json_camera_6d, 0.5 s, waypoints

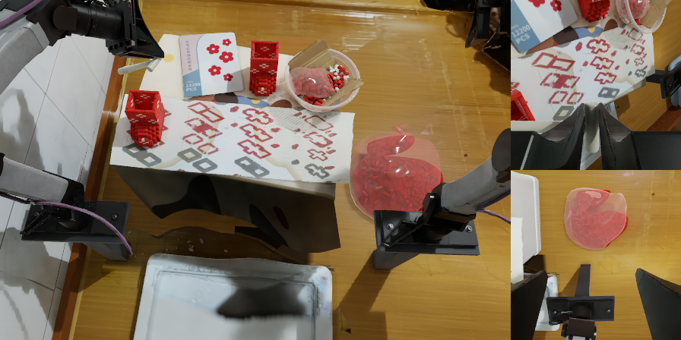R 446 -243 729, 2 -8 100, 100 2 -1, 87. L -203 -244 798, 68 -8 73, 74 3 -68, 13. Camera 868, 1 -41 -91
{"right": {"position": [0.446, -0.243, 0.729], "rotation": [0.024, -0.996, -0.083, 1.000, 0.025, -0.014], "gripper": 0.087}, "left": {"position": [-0.203, -0.244, 0.798], "rotation": [-0.034, -0.996, -0.080, 0.736, 0.029, -0.676], "gripper": 0.013}}

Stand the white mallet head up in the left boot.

{"right": {"position": [0.446, -0.244, 0.729], "rotation": [0.022, -0.996, -0.085, 1.000, 0.024, -0.014], "gripper": 0.087}, "left": {"position": [-0.216, -0.241, 0.782], "rotation": [-0.255, -0.945, 0.205, 0.444, -0.303, -0.843], "gripper": 0.000}}
